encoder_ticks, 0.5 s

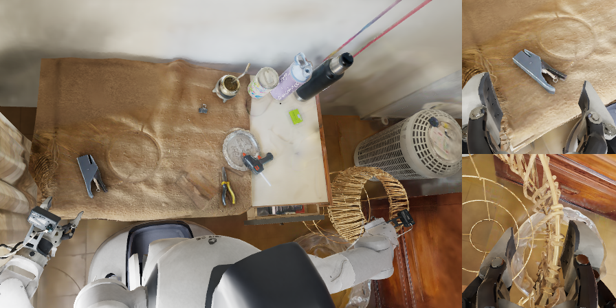R joints -43 -9 -43 -38 70 11 -3, 85 -918 -45, 0 -75 -66, -93 -24 28, 49. L joints 158 -70 -131 -129 56 -45 0, 247 345 170, 82 -47 -33, -49 -87 0, 84. Camera 174 215 1265, 18 -31 -93, -7 -95 30
1559,1942,1564,1613,2839,2170,2017,49,3842,1255,557,582,2682,1535,2045,84

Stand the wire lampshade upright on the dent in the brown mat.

1559,1945,1564,1614,2836,2173,2010,50,3842,1255,557,582,2682,1535,2045,85
